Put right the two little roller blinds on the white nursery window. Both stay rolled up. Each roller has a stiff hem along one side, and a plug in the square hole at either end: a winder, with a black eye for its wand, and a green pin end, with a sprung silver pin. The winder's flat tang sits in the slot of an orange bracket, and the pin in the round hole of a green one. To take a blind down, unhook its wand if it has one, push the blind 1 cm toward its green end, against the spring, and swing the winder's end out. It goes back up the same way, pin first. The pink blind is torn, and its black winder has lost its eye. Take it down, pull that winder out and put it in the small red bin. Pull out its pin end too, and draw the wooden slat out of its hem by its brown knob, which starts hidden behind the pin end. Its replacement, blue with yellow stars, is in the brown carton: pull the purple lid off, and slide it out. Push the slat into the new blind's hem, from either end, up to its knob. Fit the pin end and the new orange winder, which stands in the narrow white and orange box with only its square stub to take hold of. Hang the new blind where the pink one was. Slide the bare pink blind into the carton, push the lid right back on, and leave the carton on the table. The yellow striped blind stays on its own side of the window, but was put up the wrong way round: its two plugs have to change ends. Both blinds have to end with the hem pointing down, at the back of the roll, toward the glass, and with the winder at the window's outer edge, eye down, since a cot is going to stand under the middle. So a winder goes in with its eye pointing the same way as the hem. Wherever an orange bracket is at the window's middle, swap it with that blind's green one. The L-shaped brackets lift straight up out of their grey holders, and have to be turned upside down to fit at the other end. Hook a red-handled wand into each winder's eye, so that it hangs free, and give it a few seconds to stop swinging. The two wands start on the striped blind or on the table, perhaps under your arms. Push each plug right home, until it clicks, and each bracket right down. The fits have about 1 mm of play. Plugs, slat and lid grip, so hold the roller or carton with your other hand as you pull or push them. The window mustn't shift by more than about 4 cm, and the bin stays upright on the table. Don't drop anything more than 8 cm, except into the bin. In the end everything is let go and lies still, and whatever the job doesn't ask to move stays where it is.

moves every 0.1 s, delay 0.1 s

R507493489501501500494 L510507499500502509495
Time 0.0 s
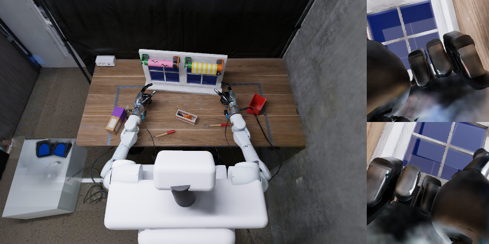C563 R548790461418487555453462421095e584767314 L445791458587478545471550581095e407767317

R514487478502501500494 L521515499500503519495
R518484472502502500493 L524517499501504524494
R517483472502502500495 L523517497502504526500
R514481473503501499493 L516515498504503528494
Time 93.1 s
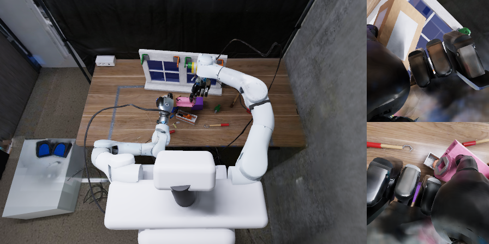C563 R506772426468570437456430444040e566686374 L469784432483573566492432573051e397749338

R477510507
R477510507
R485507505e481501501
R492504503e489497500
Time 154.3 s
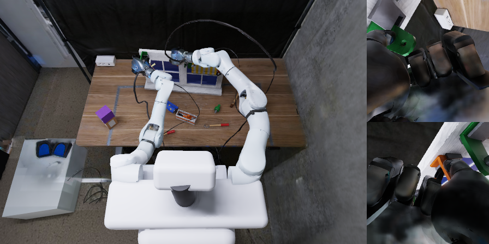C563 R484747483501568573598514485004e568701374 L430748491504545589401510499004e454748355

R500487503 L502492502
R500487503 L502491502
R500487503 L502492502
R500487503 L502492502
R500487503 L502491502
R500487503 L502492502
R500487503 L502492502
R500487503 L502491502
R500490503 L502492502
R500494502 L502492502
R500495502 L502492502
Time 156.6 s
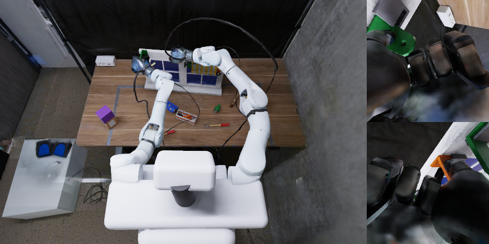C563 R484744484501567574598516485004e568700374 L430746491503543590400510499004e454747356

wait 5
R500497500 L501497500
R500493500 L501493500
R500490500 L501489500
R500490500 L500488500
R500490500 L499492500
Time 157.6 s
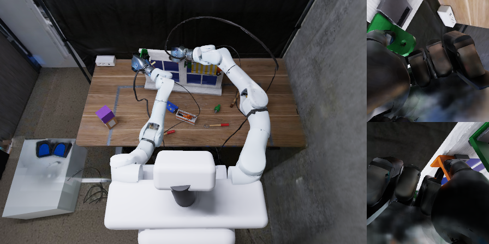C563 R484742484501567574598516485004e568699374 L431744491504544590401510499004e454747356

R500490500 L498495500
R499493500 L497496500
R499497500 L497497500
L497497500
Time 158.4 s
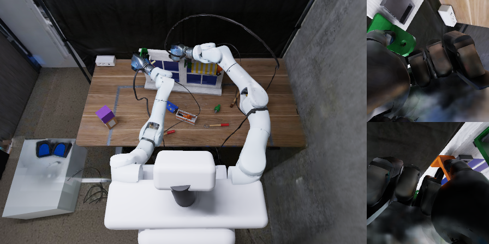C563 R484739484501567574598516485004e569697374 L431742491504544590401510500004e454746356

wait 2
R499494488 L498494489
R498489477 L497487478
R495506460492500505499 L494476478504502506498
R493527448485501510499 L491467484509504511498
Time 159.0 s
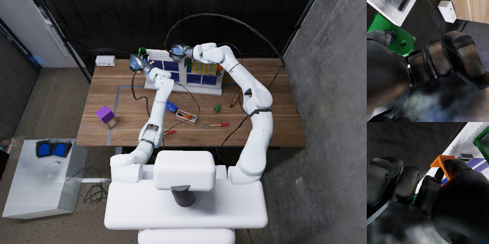C563 R485735479501568574597517482004e573699372 L429736487503541591400508500004e452749355

R501545449481503510499 L493469491510505514498
R504550453480503510499 L498476497509506515498
R505550455479504510499 L503483501507507516498
R507550456479504510499 L506487502506507517498e475510489
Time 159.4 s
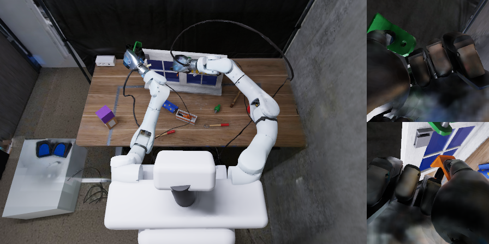C563 R486750461494584554592526471004e583710367 L426721484503527596401488507004e441755350

R508549455478504509499 L513492502505508518498e475509488
R510548454478504508499 L517497502504509519498
R510546452478504508499 L522503501503511520498
R510546451478504508499 L526507501502512521498
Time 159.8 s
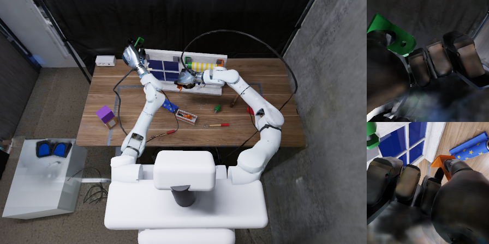C563 R490768445485595528586526456004e591720360 L431714485509519598409461516004e429757347

R510544450477504508499 L531518500500512522498
R511543449477505508499 L535525499499513523498
R511540449478505508499 L539539496497515524498
R511540447477504507499 L539546494496515524498
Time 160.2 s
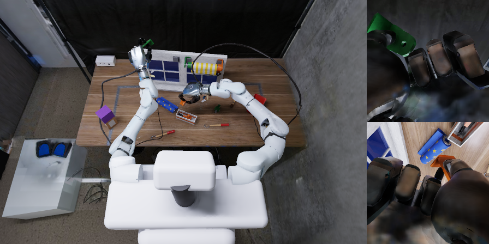C563 R496783427474597499579521442004e598728352 L445718484521520596431433530004e415757343

R510535452479503506499 L535554491494514522498
R509530457482503506499e508517479 L532556489493513521498
R508526463485503505499e507515481 L525558486492512519498
R507523466486502505499 L521558485492511517498
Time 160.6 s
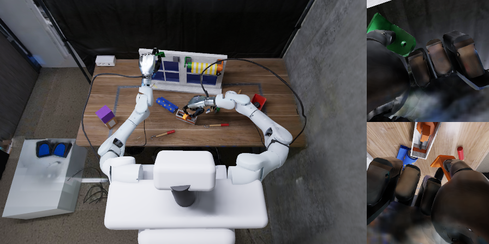C563 R499794412466591478574512434004e602733344 L459733481531532589460419543004e405754339

R506518471488502504499 L516557484492510516498
R506519473489502503499 L514557483492510515498
R504517475490502503499 L510554482493509514498
R503516477491501503499 L507552481493508513498
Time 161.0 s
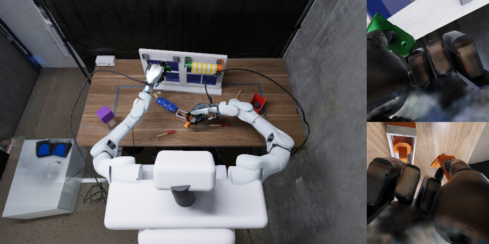C563 R503802402459584464570503429004e604736339 L468756473536550579491418556004e397751336

R503515479493501503499 L504549481492507512498
R503514482494501502499 L502548481492506511498
R502513483494500502499 L500544480493506510498
R501512485495500502499 L499543480494506510498
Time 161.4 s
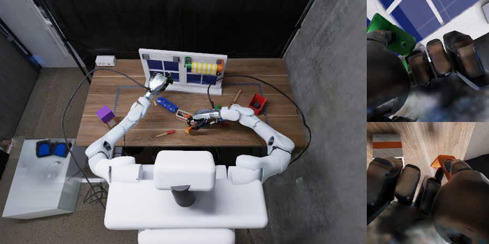C563 R505807396456579458568499427004e605738336 L471774465535563569511424564004e393748334

R499512487496500502499 L497540481494505510498
R498511487497500502499 L497538481494504509498
R498511489497500501499 L496534482495504508498
R498512490 L497532482495504507498
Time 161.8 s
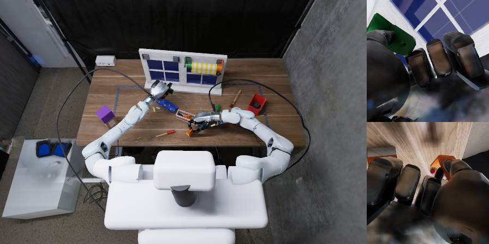C563 R506811394455577456567497426004e604740335 L471788457532572562527431567004e390746332

R497518492 L496520489496502504498
R497524492 L496509497
R497521492 L496503501
R498513493 L497503501
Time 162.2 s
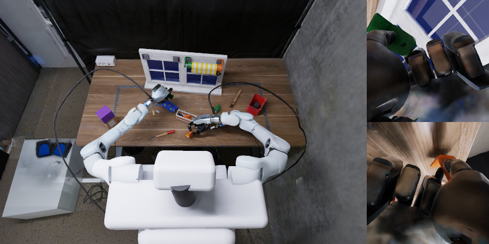C563 R506818393455577455567496426004e602742336 L471794453530576558532435568004e389745331

R497506494 L497503501
R497504494 L497503501
R497503493 L497503501
R497502493 L499502500
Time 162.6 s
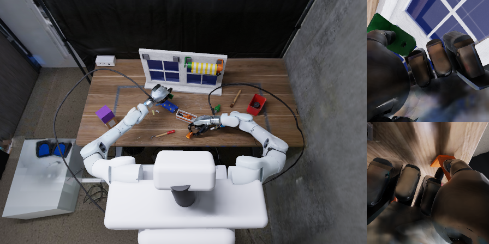C563 R506820393455577455567496426004e600744336 L470795454530576558532435569004e389745331

R497501493499499501514
R497501493499499501507
R497501493
R497501495
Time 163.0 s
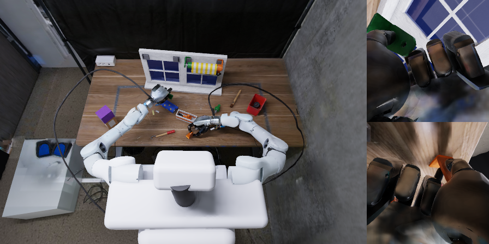C563 R506820392455577454567496426008e600744336 L470795454529576558532435569004e389745331

R498500497
R499500498
hold
R501499501500500500515
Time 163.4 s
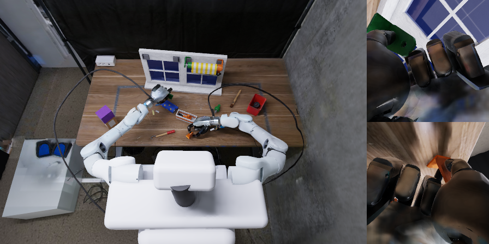C563 R505821391454576454568496427008e600744336 L470795454530576558532435569004e389745331

R503499502500500500515
R503500502500500500507
R503500502
hold
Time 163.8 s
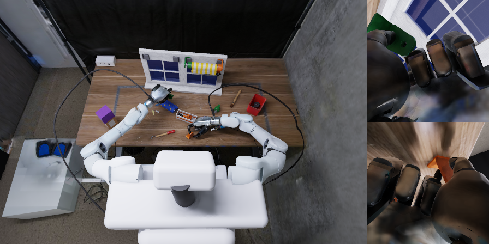C563 R506821391454576454568496427019e600744336 L470795454530576558532435569004e389745331

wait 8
R506490506
R512481512
R514475518
R514475518
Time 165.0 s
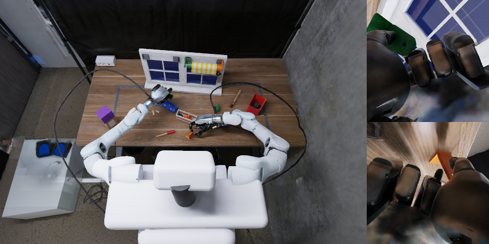C563 R509816394455576453568496427019e601742337 L470795454530576558532435569004e389745331

R523476517500501501500 L507496495503505501498
R531477516 L515491490505510502498
R534480515499503502500 L525487482506515504498
R531479513498504505500 L530485477507519505498
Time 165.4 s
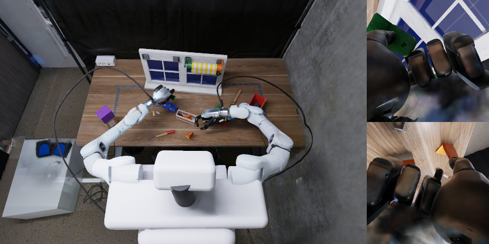C563 R519806400453575453568496426019e604737338 L475793450534574558540433562004e389744332

R523481509499505507500 L539486471507521504498
R516483508500506508500 L541489469506521504498
R509484505499507509500 L543493466505521505498
R506485505499508509500 L544494464505522505498
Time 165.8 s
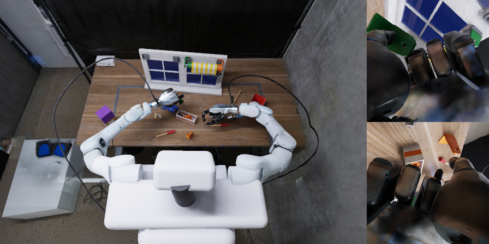C563 R527797403442568456562503422019e606735337 L491788438546571553560431541004e389742337

R503484504499509510500 L544497460505523506498
R501482503499509512500 L543500459505523508498
R504482503498511513500 L539504456505523510498
R507482503498512513500 L538506452505525510498
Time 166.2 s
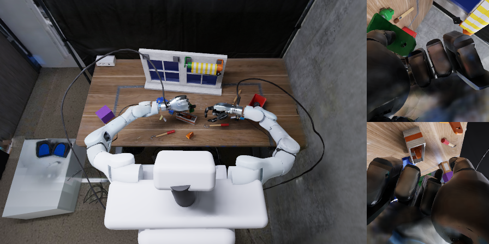C563 R529790406426557464550511414019e609736331 L509788421554573542576436514004e394739345

R515481504497515513500 L531513450506527513498
R521479504497518514500 L525518451507527516498
R531480502497520514500 L516524457508526518498
R536480499496521513500 L511528461508526519498
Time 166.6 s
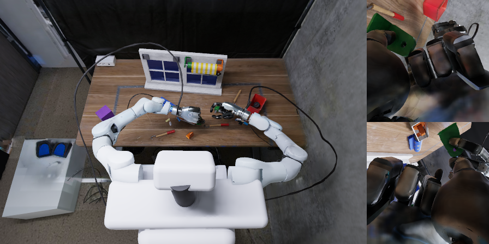C563 R536780409410540483525516405019e615733321 L520795401551581529586454477004e402735355

R535483498496521510500 L511533473508521518498
R530484496496520508500e516475467 L514534483507517516498
R520486494496517505500e513472473 L524534489506511512498
R512488494497515503500 L532533494505507508498
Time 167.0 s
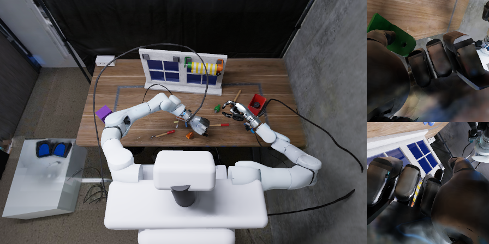C563 R551772409404526511492513401019e622725308 L527808390539588526583478448004e416732364

R503492496499508501500 L518532498503503505498
R498499496 L503529502
L495522503
L498513499
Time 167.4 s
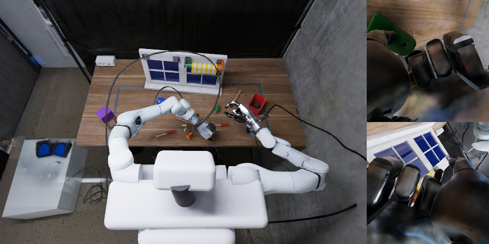C563 R553769408405525520482512402019e624718303 L534819389535589528582485444004e427734366

L499506500
L499504501
L499503501
L498502501
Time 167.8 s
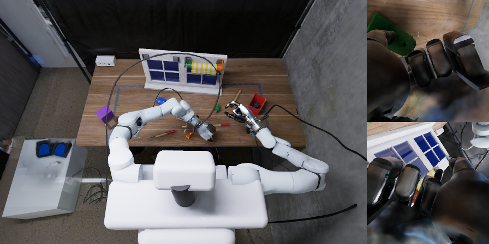C563 R553769408405525520482512402019e624718303 L534821389535589528582485444004e428735365

L498502500500500500514
L498502501500500500506
L497502501
L497501501
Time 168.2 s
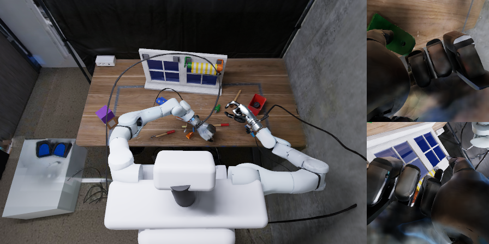C563 R553769408405525520482512402019e624718303 L534821388536589528582485444008e428736365

L498501501
hold
hold
L500498501500500500516
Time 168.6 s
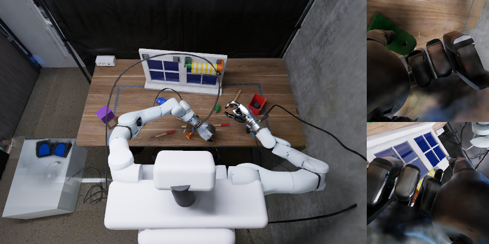C563 R553769408405525520482512402019e624718303 L534822389535589528582485444006e428736365

L500496502500500500516
L500496502500500500507
Re499504496 L500497501e501495503
Re499504496 L501498501
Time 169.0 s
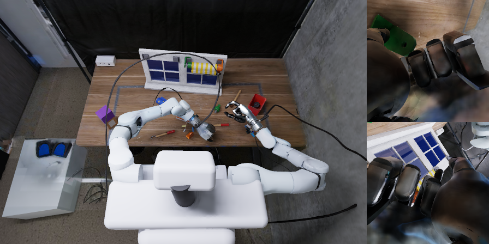C563 R553769408405525520483512402019e624719303 L534821389535589528582485444019e428735366

L499500502
hold
hold
hold
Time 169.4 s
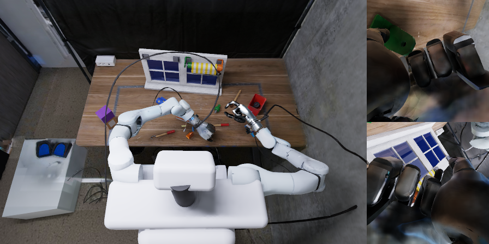C563 R553769408405525520482512402019e623719302 L533821389535589528582485444019e428734366

hold
hold
hold
hold
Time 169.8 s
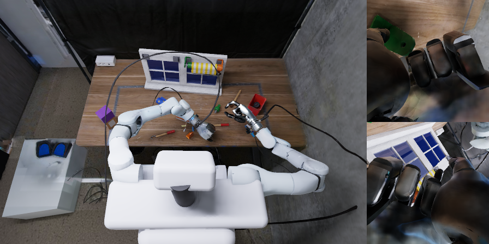C563 R553769408405525520482512402019e623719302 L534821389535589528582485444019e428734366

hold
L496490497
L492479493
L491473492
L492471492
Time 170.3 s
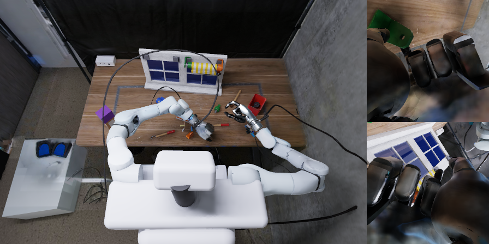C563 R553769408405525520482512402019e623719302 L531816388535590528582485445019e423732366

L487470493
L482467494
L466473500
L454480504502500501500
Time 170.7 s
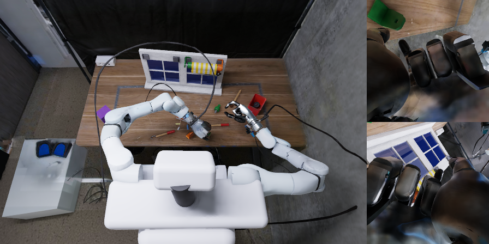C563 R553769408405525520482512402019e623719302 L524804385535589528582485445019e413727365

L447499507
L450510504501500501500
L469523501
L490529497
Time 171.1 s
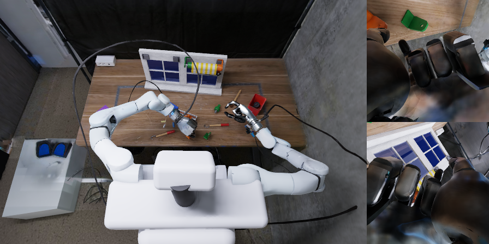C563 R553769408405525520482512402019e623719302 L504804389533589530583488445019e400723360

L499519495
L499508497
hold
hold
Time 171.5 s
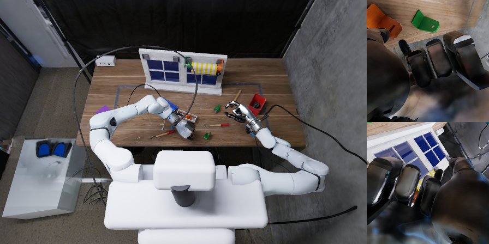C563 R553769408405525520482512402019e623719302 L503810388533589530583488445019e400726359

L502508501500503500500
L503515503500507500500
L502519503500508500500
L501520504500507500500
L500517502500504501500
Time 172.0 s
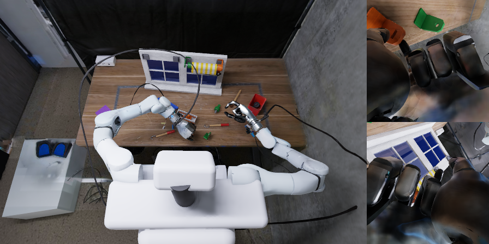C563 R553769408405525520482512402019e623719302 L504816389537589527577487437019e405727362

L499514500e508496506
L499510499e504494505
L497509500
L498508499499500501487
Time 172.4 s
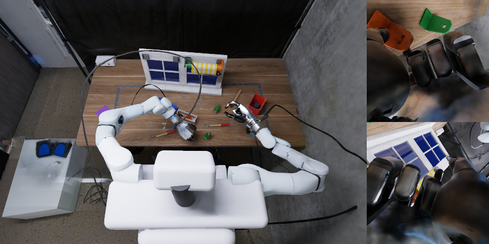C563 R553769408405525520482512402019e623719302 L504820389537589526575488436019e408727363

L500506498500500500487
L499504497500500500489
L498503498500500500495e500496502
L498503499e501496502
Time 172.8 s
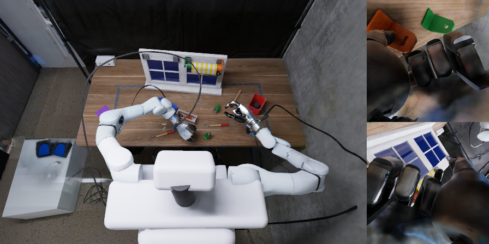C563 R553769408405525520482512402019e623719302 L505821389537589526575487436004e409727363

L497503499
L498503500
L498503500
L498503500
L498503500
L498503500
L498503500
L498503500
L498503500
L498503499
L498503499
L498503500
L498503500
L498503499
L498503499
L498490499
L498478499
